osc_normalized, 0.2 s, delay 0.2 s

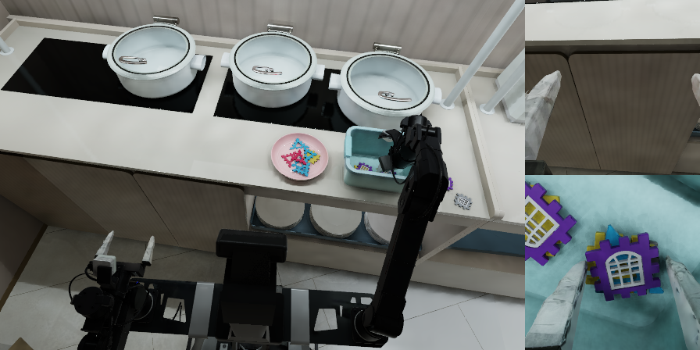R 465 -409 31, 22 5 -97, 32 -95 3, 61. L 134 330 112, 100 -1 -6, -1 -100 -6, 99. Camera -120 -27 894, 52 3 -85, 8 -100 1

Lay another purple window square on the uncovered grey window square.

[-0.004, 0.001, -0.006, -0.002, 0.001, 0.000, 0.03, 0.000, 0.000, 0.000, 0.000, 0.000, 0.000, -1.00]
